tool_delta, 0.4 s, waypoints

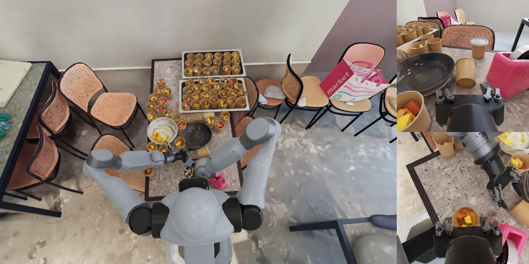R -52 1260 353, -27 95 14, 42 -1 91, 68. L -27 1317 522, 79 53 30, 35 0 -94, 71. Camera 1356, -1 88 47, 100 1 0

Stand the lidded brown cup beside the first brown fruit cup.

R500496509500500500494 L498499502501501498501
